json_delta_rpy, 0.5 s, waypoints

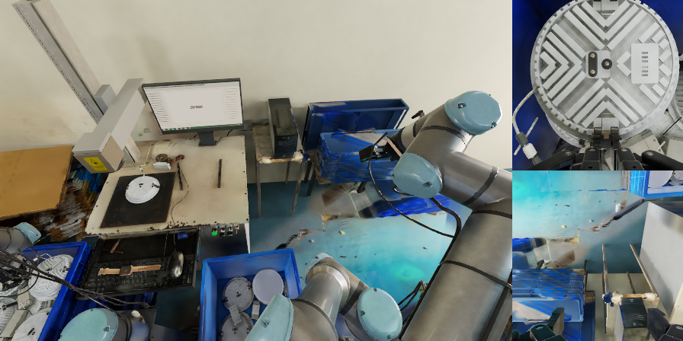R 370 -448 431, 48 0 -88, 1 100 0, 87. L 225 877 -22, 0 -1 -100, -99 -14 0, 13. Camera -69 -67 928, 65 -2 -76, -5 -100 -2

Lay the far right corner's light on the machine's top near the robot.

{"left": {"position": {"x": 0.7, "y": 1.8, "z": 71.2}, "rotation": {"roll": 0.1, "pitch": -0.1, "yaw": 0.0}, "grip": 0.00}}
